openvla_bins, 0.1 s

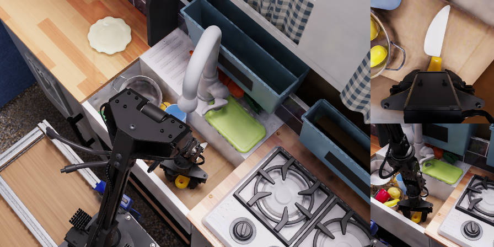R -6 113 958, -3 47 88, 94 31 -14, 40. Camera 844, 0 -40 -92

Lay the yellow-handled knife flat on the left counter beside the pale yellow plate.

128 128 128 127 128 128 0
